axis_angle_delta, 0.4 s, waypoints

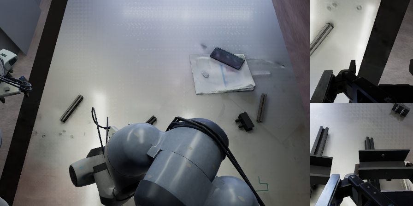R 361 -47 72, 52 -68 -52, -62 -71 32, 77. L 497 500 173, 0 0 -100, -34 94 0, 88. Camera -59 -81 1105, 52 3 -85, 6 -100 0

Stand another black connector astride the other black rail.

right position: 0.7 0.5 -1.1; rotation: -0.06 -0.93 0.35 1.5; gripper: 3.7
left position: 0.0 0.0 0.0; rotation: 0.12 0.80 -0.59 0.1; gripper: 8.8
